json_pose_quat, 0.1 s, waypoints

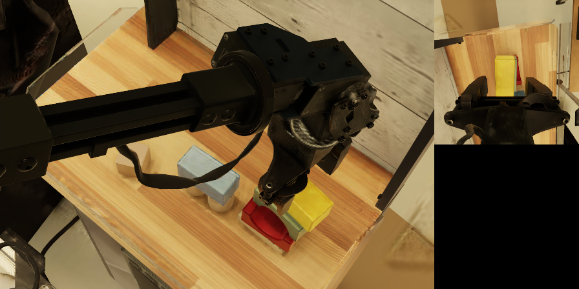R 284 -105 128, -2 0 -100, -99 14 2, 51. Camera 66 -189 615, 36 30 -89, 64 -77 0
{"arm": {"position": [0.284, -0.105, 0.128], "rotation": [0.006, 0.657, -0.754, -0.008], "gripper": 0.051}}

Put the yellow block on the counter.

{"arm": {"position": [0.286, -0.102, 0.109], "rotation": [0.001, 0.664, -0.748, -0.001], "gripper": 0.052}}
